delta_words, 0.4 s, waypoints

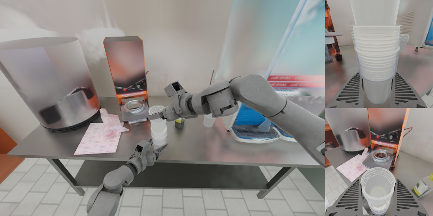R -22 387 495, -51 62 60, 76 0 64, 92. L -20 605 496, 48 31 82, 87 0 -50, 81. Base. Camera 679, 0 59 81, 100 1 0

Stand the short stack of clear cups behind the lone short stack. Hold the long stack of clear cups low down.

R right 2 up 34 away 2 tipaway 0 close 8 L right 0 tipaway 0 close 7 B500500500
